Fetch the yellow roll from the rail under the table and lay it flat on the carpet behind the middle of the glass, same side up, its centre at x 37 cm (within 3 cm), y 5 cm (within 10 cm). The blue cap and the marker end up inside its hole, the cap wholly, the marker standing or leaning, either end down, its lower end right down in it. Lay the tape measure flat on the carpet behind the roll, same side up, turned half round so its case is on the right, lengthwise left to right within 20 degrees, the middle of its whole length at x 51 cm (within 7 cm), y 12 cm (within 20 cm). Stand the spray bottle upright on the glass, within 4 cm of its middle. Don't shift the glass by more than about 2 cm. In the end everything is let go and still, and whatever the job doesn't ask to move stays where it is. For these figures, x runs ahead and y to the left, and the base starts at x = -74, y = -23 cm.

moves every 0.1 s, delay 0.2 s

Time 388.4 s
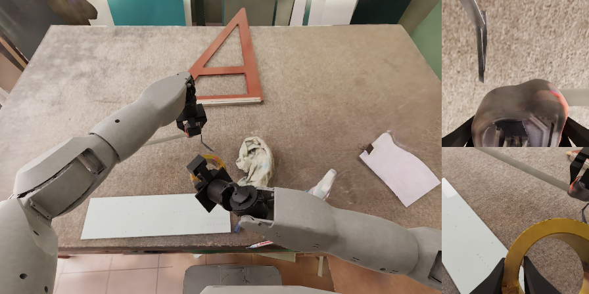C560 R480646308440562550564500577017e615628249 L472680375501600491403499478066e419605286 E500561

L508496510501505500490
L506503507501505500490
L507509504501505501490e507490509
L508515503501504501490e508490510
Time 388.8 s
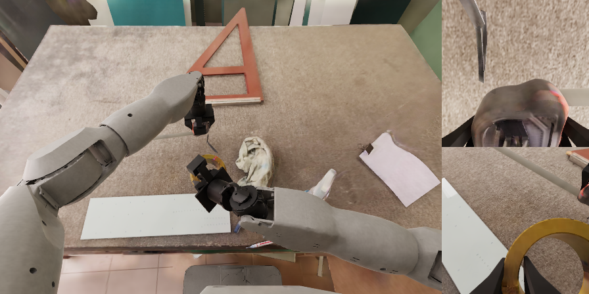C560 R480646308440562550564500577017e615628249 L478681377502600492401501488066e423602291 E500561

L507512506501503500490
L505503509
L501505506
L500508504e504491507
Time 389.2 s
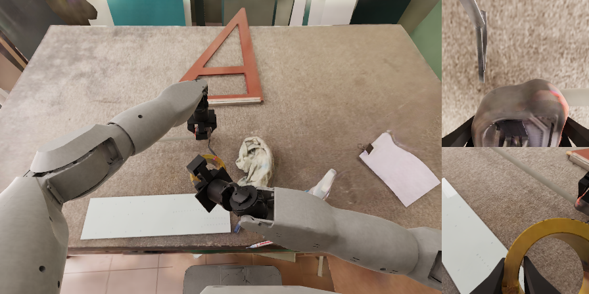C560 R480646308440562550564500577017e615628249 L480688377501600492400500493066e426601293 E500561

L498509503e503489508
L499502505
L502497508
L502499507
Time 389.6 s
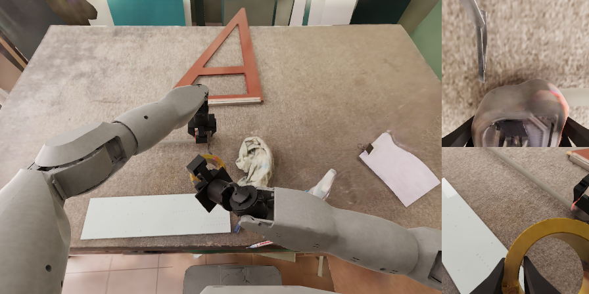C560 R480646308440562550564500577017e615628249 L480694376500600491400499494066e428599294 E500561

L501503504e504491507
L501505502e503490507
L501499505
L501497505
